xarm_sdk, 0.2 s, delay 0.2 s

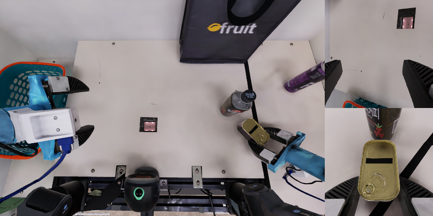R 189 -372 175, 53 48 -70, 66 -75 -1, 55. L 238 173 375, 41 -34 -84, -91 -5 -42, 87. Camera 141 -25 731, 28 1 -96, 1 -100 -1
right.set_servo_cartesian([189.2, -372.1, 175.0, -178.9, -45.6, 40.3])
right.set_gripper_position(485)
left.set_servo_cartesian([238.3, 173.0, 375.2, -153.6, -19.4, -96.3])
left.set_gripper_position(773)

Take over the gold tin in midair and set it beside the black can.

right.set_servo_cartesian([188.6, -372.3, 174.3, -179.0, -45.5, 40.3])
right.set_gripper_position(642)
left.set_servo_cartesian([238.4, 173.0, 375.3, -153.5, -19.4, -96.3])
left.set_gripper_position(776)
